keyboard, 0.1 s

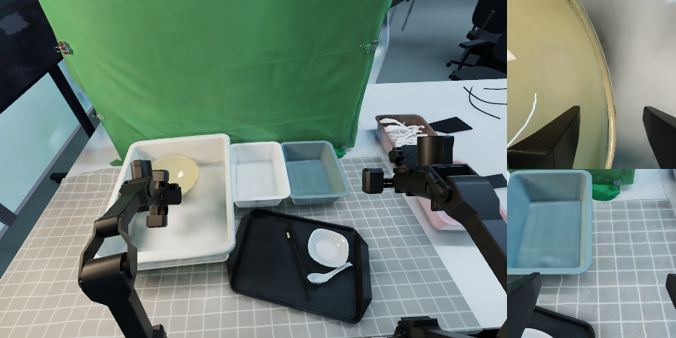R 354 512 451, -4 67 74, 100 2 4, 86. L -326 712 529, -2 84 54, 2 54 -84, 40. Camera 794, -1 72 69, 100 1 0

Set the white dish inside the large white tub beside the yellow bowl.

L> d3 r21 s11 x1
